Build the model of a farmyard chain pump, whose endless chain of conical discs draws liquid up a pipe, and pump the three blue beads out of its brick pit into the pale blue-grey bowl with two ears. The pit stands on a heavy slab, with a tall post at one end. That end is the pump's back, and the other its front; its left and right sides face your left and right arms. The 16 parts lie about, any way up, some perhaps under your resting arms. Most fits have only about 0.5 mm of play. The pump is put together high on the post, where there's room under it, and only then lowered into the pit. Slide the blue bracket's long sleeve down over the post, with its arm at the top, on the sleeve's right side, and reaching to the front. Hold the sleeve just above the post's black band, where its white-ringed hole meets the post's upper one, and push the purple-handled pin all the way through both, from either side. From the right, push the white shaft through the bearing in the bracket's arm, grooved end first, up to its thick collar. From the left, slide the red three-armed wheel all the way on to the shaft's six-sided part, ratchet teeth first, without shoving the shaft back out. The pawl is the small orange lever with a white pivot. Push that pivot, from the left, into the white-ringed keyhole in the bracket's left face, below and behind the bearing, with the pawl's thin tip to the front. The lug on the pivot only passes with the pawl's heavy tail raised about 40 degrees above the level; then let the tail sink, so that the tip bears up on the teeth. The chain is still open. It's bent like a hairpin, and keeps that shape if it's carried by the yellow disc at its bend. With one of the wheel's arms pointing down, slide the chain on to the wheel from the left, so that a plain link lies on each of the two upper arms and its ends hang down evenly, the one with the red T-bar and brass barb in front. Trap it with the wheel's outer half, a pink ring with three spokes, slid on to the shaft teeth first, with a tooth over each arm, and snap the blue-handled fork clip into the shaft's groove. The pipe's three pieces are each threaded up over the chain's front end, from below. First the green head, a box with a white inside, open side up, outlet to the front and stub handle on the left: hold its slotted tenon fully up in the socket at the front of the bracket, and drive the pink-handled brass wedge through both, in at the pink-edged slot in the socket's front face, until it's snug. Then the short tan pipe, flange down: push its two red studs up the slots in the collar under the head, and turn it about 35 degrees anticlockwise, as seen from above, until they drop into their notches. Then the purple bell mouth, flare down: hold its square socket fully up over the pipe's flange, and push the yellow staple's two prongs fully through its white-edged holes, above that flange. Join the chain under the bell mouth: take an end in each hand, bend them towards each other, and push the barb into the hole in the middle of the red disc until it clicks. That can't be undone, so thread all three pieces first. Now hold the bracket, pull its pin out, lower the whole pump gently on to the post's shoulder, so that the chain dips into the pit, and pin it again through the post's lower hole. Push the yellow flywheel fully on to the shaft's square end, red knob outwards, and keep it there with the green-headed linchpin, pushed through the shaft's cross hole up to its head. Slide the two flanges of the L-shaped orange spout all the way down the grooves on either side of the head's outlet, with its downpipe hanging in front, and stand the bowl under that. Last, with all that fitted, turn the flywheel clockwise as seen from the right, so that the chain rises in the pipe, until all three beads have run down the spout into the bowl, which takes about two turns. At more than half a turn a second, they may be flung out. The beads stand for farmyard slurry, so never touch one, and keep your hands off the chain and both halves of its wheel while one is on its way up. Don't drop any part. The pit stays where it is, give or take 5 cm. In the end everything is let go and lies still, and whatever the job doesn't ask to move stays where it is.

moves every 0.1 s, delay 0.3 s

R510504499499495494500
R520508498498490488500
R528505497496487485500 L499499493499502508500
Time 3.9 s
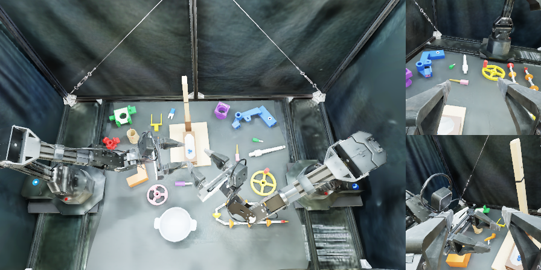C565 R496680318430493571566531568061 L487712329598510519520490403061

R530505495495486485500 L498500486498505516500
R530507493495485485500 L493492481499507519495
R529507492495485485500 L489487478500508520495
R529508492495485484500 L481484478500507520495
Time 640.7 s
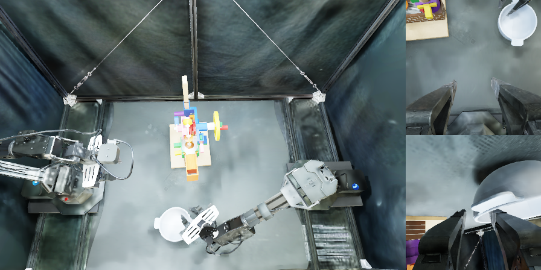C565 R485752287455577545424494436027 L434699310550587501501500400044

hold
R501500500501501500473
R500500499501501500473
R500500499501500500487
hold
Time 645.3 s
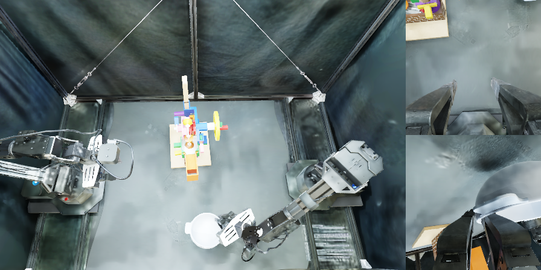C565 R514746281450581531423474442004 L434699310550587501501500400044

R493508535506502496497
R489507544507504496497
R493508535505504496497
R493508534505503496497
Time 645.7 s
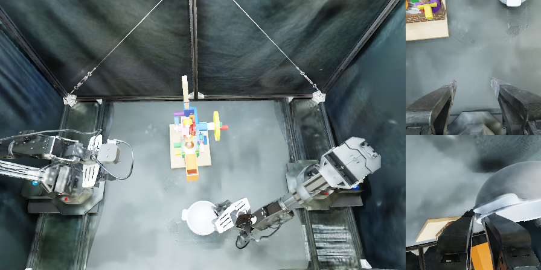C565 R511746293452580536421477444004 L434699310550587501501500400044

R492509535506502495497
R490509543506503495497
R493509534505504496497
R496510530504503496497
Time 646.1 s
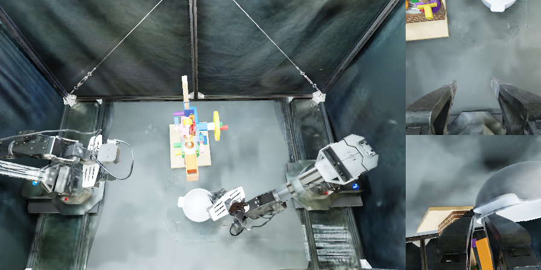C565 R507745305454579541419482444004 L434699310550587501501500400044

R497510528504502495497
R497510529504502495497
R498511528504503495497
R499511522503502496497
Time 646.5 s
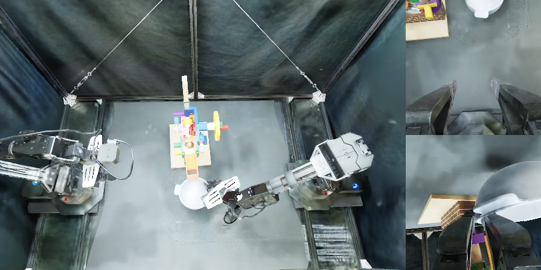C565 R504745314457578546417486446004 L434699310550587501501500400044

R499510519502502497497
R500511515502501497497
R501514512502501496497
R502517509502501496497
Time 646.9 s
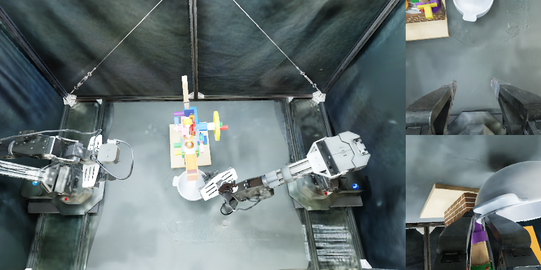C565 R503744323460577550416490447004 L434699310550587501501500400044

R502518508501501497497
R501518508501501497497
R503518509501502497497
R504516507501502497497
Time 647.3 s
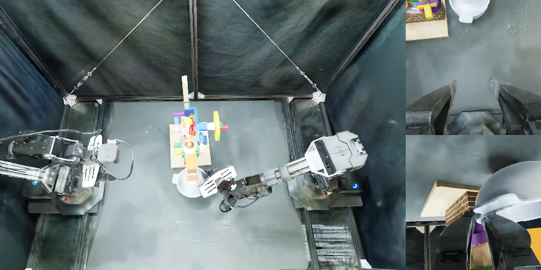C565 R502745325460576551416492446004 L434699310550587501501500400044

R504513506500502497497
R504513506500502497497
R504513506500502497497
R504512505
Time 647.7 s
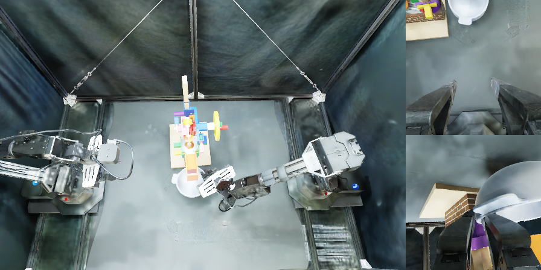C565 R501747326460576551416492446004 L434699310550587501501500400044

R504512505501501497497
R503509504
R503506502
R502503501
R502502501
